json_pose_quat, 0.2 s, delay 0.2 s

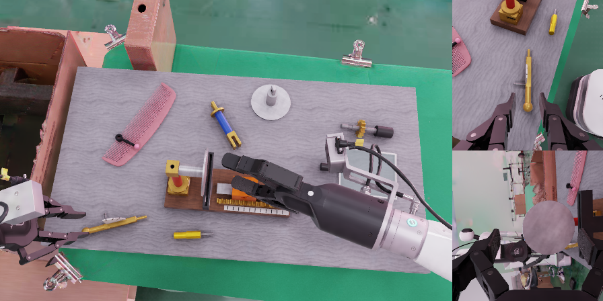R 440 17 318, 33 93 -17, -6 -16 -99, 90. L 351 264 224, 18 -59 -79, -94 -35 4, 31. Camera 232 3 990, 34 3 -94, 8 -100 0
{"right": {"position": [0.440, 0.017, 0.318], "rotation": [0.634, -0.755, 0.129, -0.108], "gripper": 0.090}, "left": {"position": [0.351, 0.264, 0.224], "rotation": [0.204, 0.780, -0.533, 0.257], "gripper": 0.031}}

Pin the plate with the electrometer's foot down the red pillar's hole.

{"right": {"position": [0.441, 0.017, 0.317], "rotation": [0.633, -0.756, 0.129, -0.108]}, "left": {"position": [0.353, 0.260, 0.216], "rotation": [0.198, 0.776, -0.538, 0.262], "gripper": 0.030}}
